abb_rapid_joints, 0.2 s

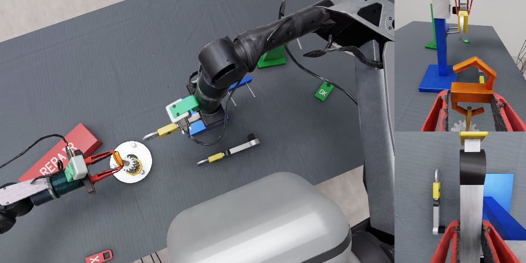R joints 51 156 -64 9 -80 2, 376 -50 264, -1 17 -98, 100 3 -1, 15. L joints -19 112 -67 105 -40 -79, 358 190 230, 2 -98 -19, -100 -3 3, 36. Camera 204 34 919, 21 -9 -97, -39 -92 0
T_ROB_R: MoveAbsJ [51.2,156.5,-63.8,8.7,-79.8,1.7], vmax, fine, tool0;
T_ROB_R: g_MoveTo 15.4;
T_ROB_L: MoveAbsJ [-18.7,112.1,-67.0,105.0,-40.1,-78.8], vmax, fine, tool0;
T_ROB_L: g_MoveTo 35.7;

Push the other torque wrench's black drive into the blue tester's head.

T_ROB_R: MoveAbsJ [51.5,156.1,-63.6,8.8,-79.7,2.0], vmax, fine, tool0;
T_ROB_R: g_MoveTo 0.0;
T_ROB_L: g_MoveTo 0.0;
